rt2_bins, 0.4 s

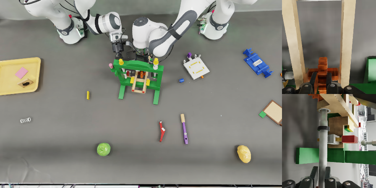R 314 -133 62, 91 11 -41, 42 -7 90, 12. L 340 9 86, 23 -2 -97, 15 99 1, 15. Camera 827 39 1061, -32 -4 -95, 0 100 -4

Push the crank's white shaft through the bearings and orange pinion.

0 128 127 128 128 128 128 255 128 128 128 128 128 128 170
